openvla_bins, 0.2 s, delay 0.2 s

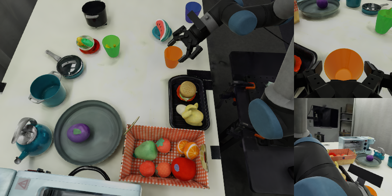R 118 -191 855, -72 59 36, -44 -80 41, 85. Camera 750, 1 -46 -89

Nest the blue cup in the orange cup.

130 125 124 128 128 128 255
